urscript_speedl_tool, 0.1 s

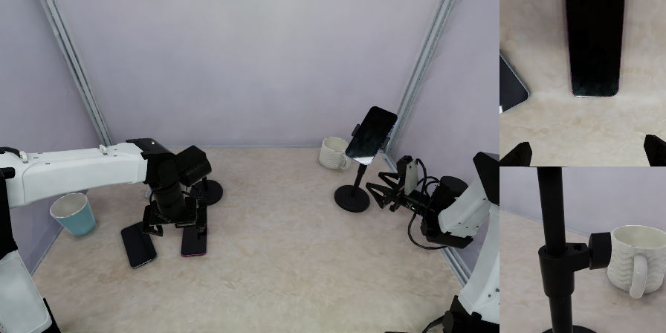R 380 549 588, -63 5 77, 77 -2 64, 66. L -174 547 409, -1 99 11, 99 0 12, 91. Camera 661, 0 64 77, 100 0 0

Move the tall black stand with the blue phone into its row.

speedl(in_tool([-0.004, -0.014, 0.001, 0.06, 0.00, 0.01]), a=5) # right
rq_move(72) # right
speedl(in_tool([0.000, 0.000, 0.000, 0.00, 0.00, 0.00]), a=5) # left
rq_move(1) # left
